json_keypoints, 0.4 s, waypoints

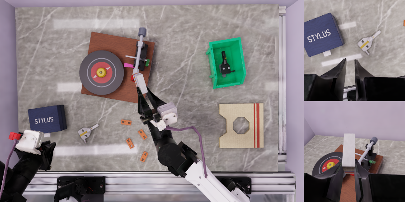R 392 32 255, 94 33 7, 34 -92 -21, 18. L 216 344 192, 62 -13 -77, -21 -98 0, 14. Camera 359 1 856, 0 1 -100, 0 -100 -1
{"right": {"points": [278.7, -7.7, 246.7, 385.2, 49.5, 258.8, 398.0, 14.8, 250.7]}, "left": {"points": [140.6, 360.0, 284.3, 212.1, 327.1, 192.0, 219.2, 360.8, 192.0]}}

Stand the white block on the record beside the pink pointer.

{"right": {"points": [300.4, 71.0, 246.7, 419.2, 90.7, 243.2, 420.5, 71.4, 237.9]}, "left": {"points": [140.6, 360.2, 284.2, 212.1, 326.9, 192.0, 219.3, 360.8, 192.0]}}
